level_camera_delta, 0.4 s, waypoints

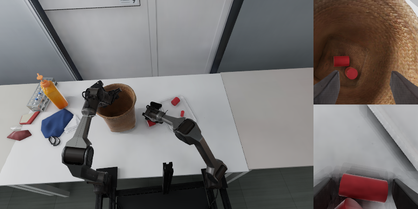R -31 1042 584, 11 94 33, 95 0 -32, 73. L -271 785 569, 6 87 50, 83 -32 45, 61. Camera 1057, -2 83 56, 100 3 0

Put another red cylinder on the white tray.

R500500500500500500445 L500500500500500500501
